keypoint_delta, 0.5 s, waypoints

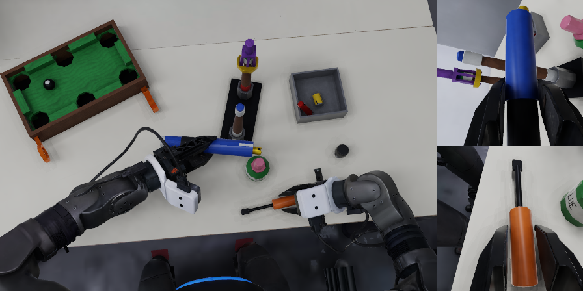R 128 927 142, -77 64 -3, -21 -20 96, 20. L -17 816 221, 83 22 51, 1 91 -41, 28. Camera 946, 0 96 26, 100 0 0

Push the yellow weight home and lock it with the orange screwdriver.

R497457490494495538503499499 L466477458480462547477511520
